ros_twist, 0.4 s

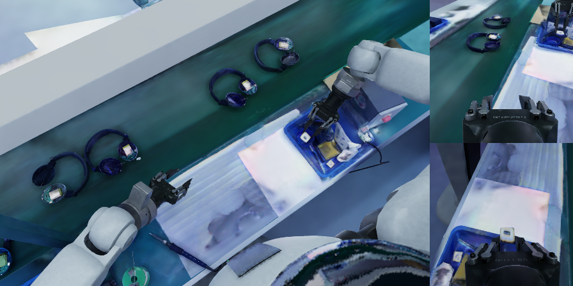R 309 -419 98, -17 55 -82, 95 30 0, 27. L 375 13 148, 32 -69 -64, -90 -43 0, 51. Camera 108 56 1008, 34 -19 -92, -49 -87 0

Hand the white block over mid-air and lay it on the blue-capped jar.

right_twist: {linear: {x: 0.082, y: 0.227, z: 0.043}, angular: {x: -0.01, y: -0.01, z: 0.09}}
right_gripper: {position: 0.012}
left_twist: {linear: {x: 0.000, y: 0.000, z: 0.000}, angular: {x: 0.00, y: 0.00, z: 0.00}}
left_gripper: {position: 0.050}
